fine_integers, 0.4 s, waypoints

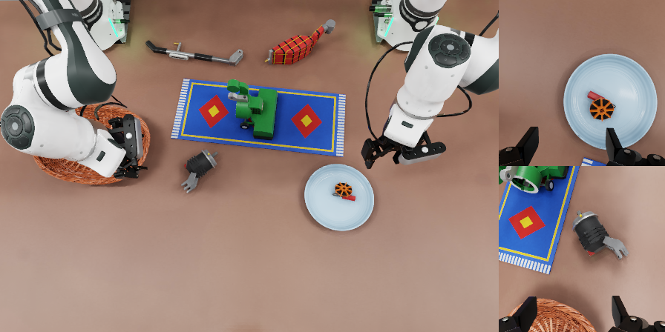R 511 -265 195, -24 29 -93, 97 16 -20, 80. L 527 343 181, 24 -4 -97, 21 -97 9, 72. Camera 844 27 1039, -33 -2 -94, -2 100 -2
51087,-26477,19484,-18237,-20724,-827,8032,52653,34262,18105,30396,3420,3584,7163

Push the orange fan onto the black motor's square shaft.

50827,-19036,11615,-12821,-23481,-2958,8014,52728,28943,9799,29921,4400,4666,7232
